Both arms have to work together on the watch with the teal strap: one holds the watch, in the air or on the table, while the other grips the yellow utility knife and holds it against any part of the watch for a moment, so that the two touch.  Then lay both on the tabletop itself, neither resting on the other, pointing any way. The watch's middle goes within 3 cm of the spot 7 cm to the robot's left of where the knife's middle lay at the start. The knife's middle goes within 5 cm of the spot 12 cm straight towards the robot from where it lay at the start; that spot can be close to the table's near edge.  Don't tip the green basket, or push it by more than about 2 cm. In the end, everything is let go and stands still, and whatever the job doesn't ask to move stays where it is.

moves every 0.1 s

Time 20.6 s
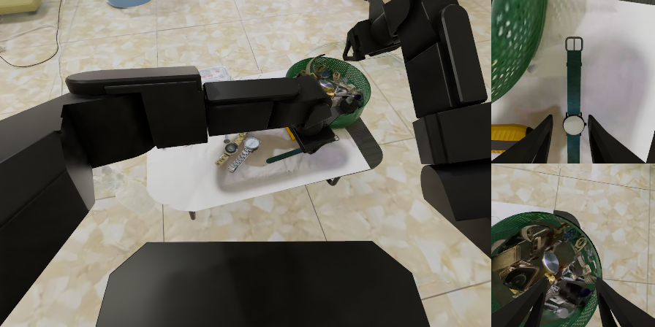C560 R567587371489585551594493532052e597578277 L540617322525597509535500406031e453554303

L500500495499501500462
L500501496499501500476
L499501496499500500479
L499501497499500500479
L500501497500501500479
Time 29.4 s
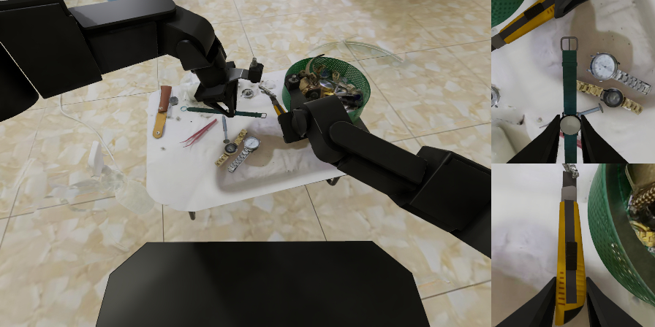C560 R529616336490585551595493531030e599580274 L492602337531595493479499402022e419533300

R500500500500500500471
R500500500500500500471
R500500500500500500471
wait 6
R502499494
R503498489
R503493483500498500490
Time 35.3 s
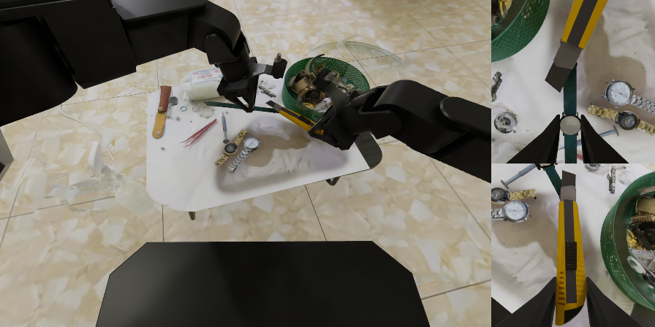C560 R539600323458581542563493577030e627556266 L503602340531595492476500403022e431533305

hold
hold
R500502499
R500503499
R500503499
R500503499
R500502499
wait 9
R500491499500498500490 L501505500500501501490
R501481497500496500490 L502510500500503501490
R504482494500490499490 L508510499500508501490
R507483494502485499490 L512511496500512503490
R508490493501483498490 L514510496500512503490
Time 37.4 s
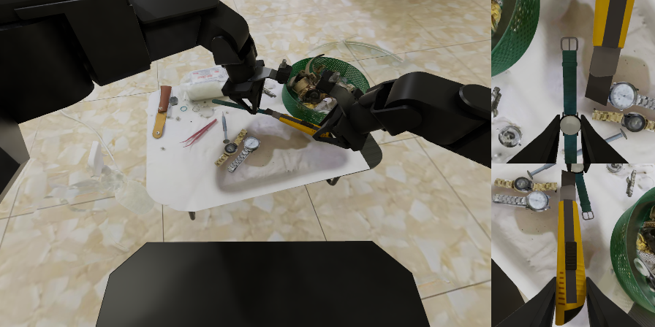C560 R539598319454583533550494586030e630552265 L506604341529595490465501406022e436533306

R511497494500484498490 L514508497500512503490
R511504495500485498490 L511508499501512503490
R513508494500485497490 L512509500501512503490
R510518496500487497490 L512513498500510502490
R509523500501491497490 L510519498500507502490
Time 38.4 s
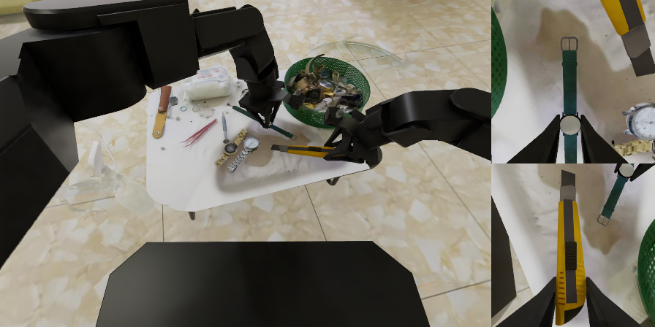C560 R547611313452586515517492598030e631549264 L515615338523596484441500419022e454535308

R492508498 L498503503
R493503502 L497504502
R494504502 L496505502
R493507500 L496507501e505493501
R493507499 L497507500e506493501
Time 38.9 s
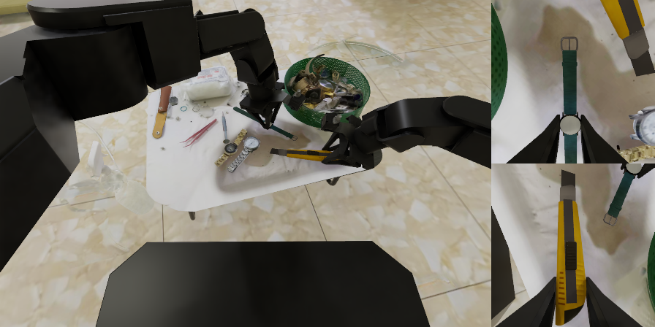C560 R546614313452586515517492598030e631551264 L515616339523596484441500419022e455535308

R493506499 L495504501501501503490
R493505499 L497503501
R493504499 L497503501
R492503498 L497503501
R492501498 L496503501
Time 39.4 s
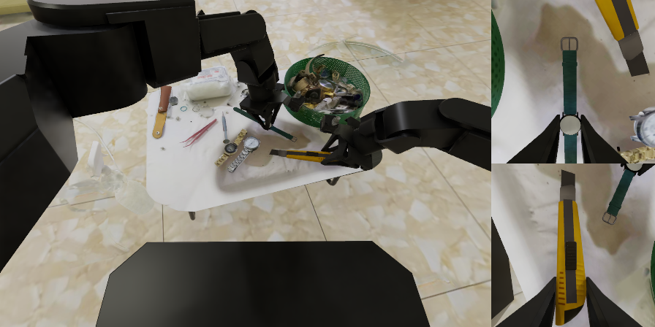C560 R546615313452586515518492598030e630552264 L515617338523596484441500419022e456534308

R493501498 L496503501
R493501498 L496503501
R493501498 L496503501
R493501498 L496503501
R493501498 L496503501
R494501499 L496503501
R496500500 L496503501
L496502501
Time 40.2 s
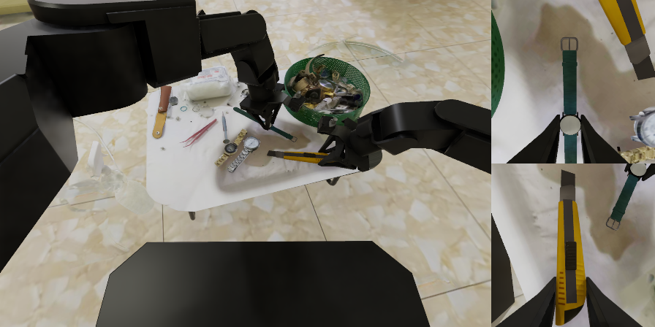C560 R545616313450586515517493598030e630553264 L515617338523596484441500419022e456534308

L496502501
L497502500
L497502500
L497502500
L497502500
L497502500
L497502500
L497502500
L497502500
L497502500
L497502500
L497502500
L497502500
L498502500
L498502500
R500500500500499500519 L498502500500500501519
R500500500500499500519 L498502500500500500519
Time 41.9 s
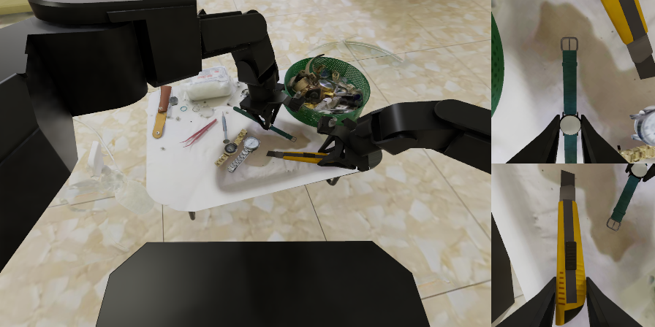C560 R544616313450585514516493598037e630553264 L515617339522596485441501419029e456534308

R501500500500500500517 L498502500500499500517
L497502499
L497501499
L498501499
L498501499
L498501499
L498501499
R501493500 L498494499
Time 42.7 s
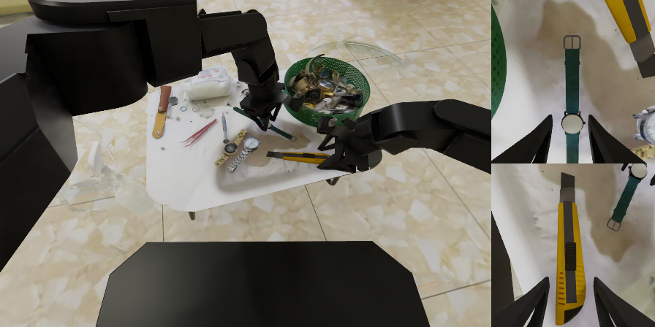C560 R544616313450585514516493598047e630553264 L515617339522597485441501419038e456533308

R501486500 L498487499
R500469501 L498472498
R500454502 L497457500
R507445506504499500500 L489451500e477465502
R513448505504499500500 L484454495e472464500
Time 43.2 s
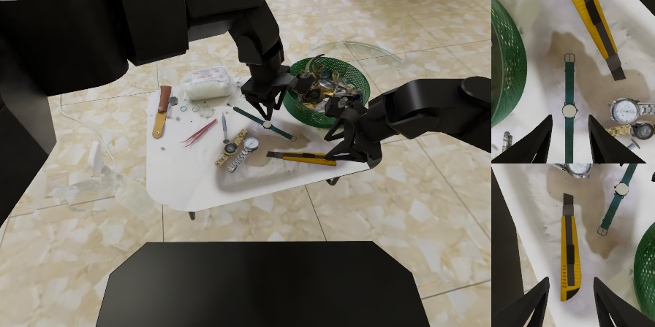C560 R545602312450586512516495599047e632547264 L515602337522596484442500419038e451525309

R520458502503499500500 L474465484501502502500
R524463502503500500500 L472471476
R523471503 L475479477
R517476503 L480483482
R508484501 L490490489
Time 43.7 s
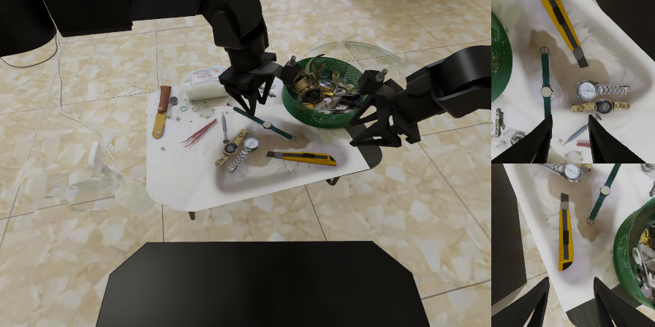C560 R554591313450586513516494598047e637539259 L506591329521597484441500419038e438514307

R504489502 L495495494
R502492501 L497497499
R502492501 L497497500
R502492501 L497497499
R502492501 L497497500
R501494500 L497497500
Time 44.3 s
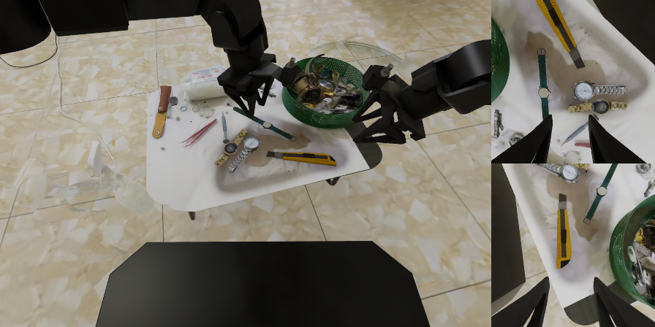C560 R555590313450586514517493598047e638538259 L506591328520597484440499420038e437514307

R500497499 L497497500
R500498499 L497497500
L497497500
L497497500
L497497500
L497497500
L498497500
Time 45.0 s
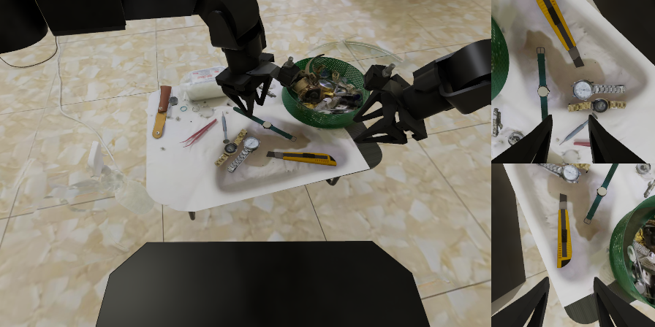C560 R555589313450586514516493598047e638537259 L505591328521597484441499419038e437514307

L499498500
hold
hold
hold
hold
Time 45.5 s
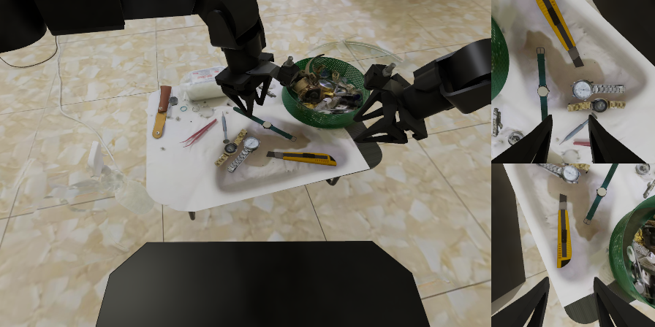C560 R555589313450585514516493598047e638537259 L505590328521597484441499419038e436514307

hold
hold
hold
hold
hold
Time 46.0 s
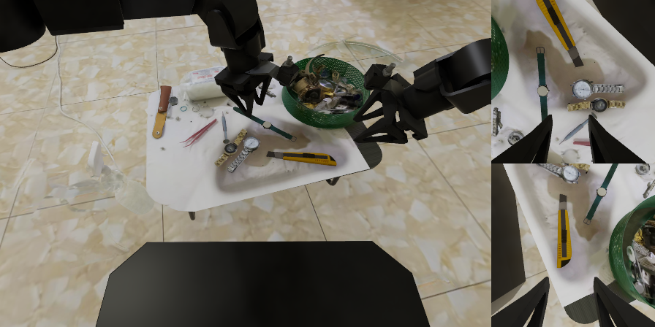C560 R555589313450585514516493598047e638537259 L505590328521597484441499419038e436513307

hold
hold
hold
hold
hold
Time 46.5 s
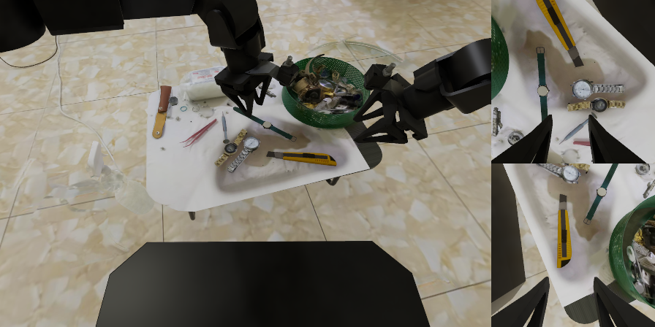C560 R555589313450585514516493598047e638537259 L505590328521597484441500419038e436513307

done
